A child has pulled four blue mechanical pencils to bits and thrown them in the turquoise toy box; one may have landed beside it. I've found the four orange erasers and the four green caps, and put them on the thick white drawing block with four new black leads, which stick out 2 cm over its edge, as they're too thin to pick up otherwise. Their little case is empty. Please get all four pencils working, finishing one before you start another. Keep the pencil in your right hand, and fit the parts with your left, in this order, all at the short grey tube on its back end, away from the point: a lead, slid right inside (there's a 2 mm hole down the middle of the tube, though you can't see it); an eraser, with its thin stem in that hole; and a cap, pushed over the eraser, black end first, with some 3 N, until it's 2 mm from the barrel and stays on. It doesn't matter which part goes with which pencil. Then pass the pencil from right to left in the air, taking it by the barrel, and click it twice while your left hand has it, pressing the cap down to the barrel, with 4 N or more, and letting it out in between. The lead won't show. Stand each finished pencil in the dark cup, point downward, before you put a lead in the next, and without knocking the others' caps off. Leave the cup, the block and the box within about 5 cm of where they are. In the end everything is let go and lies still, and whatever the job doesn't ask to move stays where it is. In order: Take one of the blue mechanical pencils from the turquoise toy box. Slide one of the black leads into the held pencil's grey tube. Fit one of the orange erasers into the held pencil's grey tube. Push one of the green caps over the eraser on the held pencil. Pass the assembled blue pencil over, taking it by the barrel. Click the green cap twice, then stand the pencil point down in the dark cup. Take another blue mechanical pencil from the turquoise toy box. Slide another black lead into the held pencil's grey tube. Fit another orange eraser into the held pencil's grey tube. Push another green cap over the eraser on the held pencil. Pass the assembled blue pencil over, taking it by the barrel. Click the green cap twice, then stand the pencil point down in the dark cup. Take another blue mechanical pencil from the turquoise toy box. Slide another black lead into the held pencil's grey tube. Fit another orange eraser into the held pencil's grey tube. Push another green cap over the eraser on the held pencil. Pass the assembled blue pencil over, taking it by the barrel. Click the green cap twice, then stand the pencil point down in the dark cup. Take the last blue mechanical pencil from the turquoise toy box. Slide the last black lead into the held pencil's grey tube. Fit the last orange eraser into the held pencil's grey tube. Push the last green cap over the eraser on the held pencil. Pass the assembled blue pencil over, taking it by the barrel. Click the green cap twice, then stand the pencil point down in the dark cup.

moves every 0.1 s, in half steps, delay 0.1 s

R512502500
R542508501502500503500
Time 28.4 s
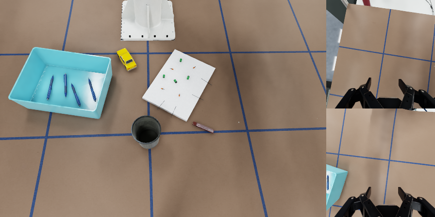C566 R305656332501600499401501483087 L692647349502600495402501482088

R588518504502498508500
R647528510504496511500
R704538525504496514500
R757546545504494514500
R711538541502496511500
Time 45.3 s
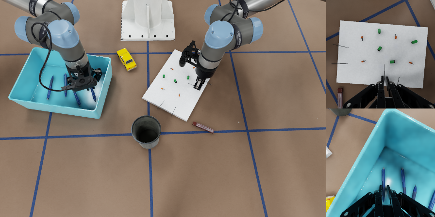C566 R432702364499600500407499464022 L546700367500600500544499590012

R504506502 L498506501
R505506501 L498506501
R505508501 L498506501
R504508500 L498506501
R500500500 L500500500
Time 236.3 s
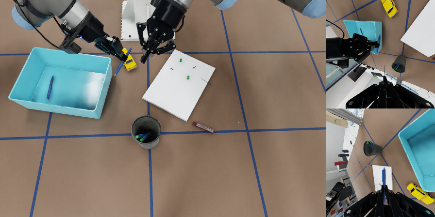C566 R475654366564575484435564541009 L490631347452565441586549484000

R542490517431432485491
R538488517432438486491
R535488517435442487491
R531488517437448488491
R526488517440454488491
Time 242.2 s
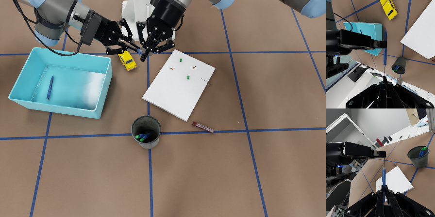C566 R486649373585550484451565442009 L489633350452565441586549484000

L492528537
L494520526
L496512516
L498506508
L499502503
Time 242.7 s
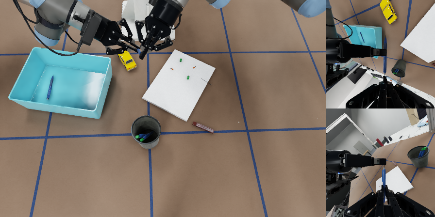C566 R486649373585550484451565442009 L488636355452565441586549484000

hold
hold
hold
hold
L500498500502500499520
L500498500502500499520
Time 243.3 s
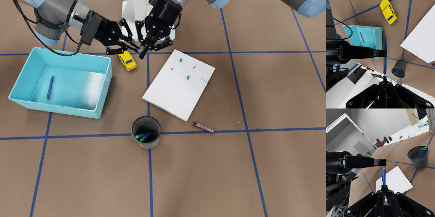C566 R486649373585550484451565442009 L488636355452565442586549484000

L500498500500500500520
L500498500500500500519
L515476510500500500505
L531452521
L547430533
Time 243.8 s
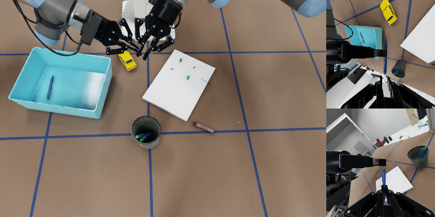C566 R486649373585550484451565442009 L488635356452566442586549485020

L558418540
L547434533
L535454524
L520474514
L511488507
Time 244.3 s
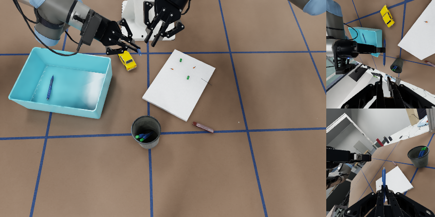C566 R486649373585550484451565442009 L495625360452566442586549485020

L506496503
hold
hold
hold
hold
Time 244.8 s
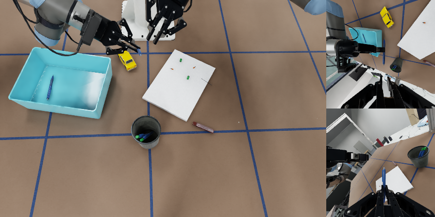C566 R486649373585550484451565442009 L496624361452566442586549485020

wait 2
L498506501503498501500
L500522504508496502500
L501548509517490502500
L506576518529482502500
L511608526540472502500
L517636534551464500500
L525658543560454500500
